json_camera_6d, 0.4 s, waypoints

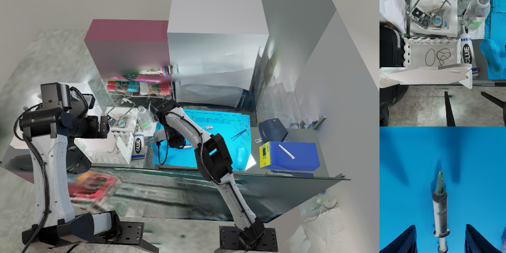R -42 72 998, 18 51 84, -11 -84 53, 44. L -319 5 739, 2 6 100, 100 1 -2, 98. Camera 938, -1 -53 -85
{"right": {"position": [-0.042, 0.072, 0.998], "rotation": [-0.977, 0.192, 0.094, -0.114, -0.841, 0.528], "gripper": 0.044}, "left": {"position": [-0.319, 0.005, 0.739], "rotation": [0.011, -0.998, 0.056, 1.000, 0.011, -0.016], "gripper": 0.098}}

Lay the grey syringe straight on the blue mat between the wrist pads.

{"right": {"position": [-0.041, 0.092, 1.032], "rotation": [-0.977, 0.190, 0.094, -0.114, -0.844, 0.525], "gripper": 0.043}, "left": {"position": [-0.319, 0.005, 0.739], "rotation": [0.011, -0.998, 0.056, 1.000, 0.011, -0.016], "gripper": 0.098}}
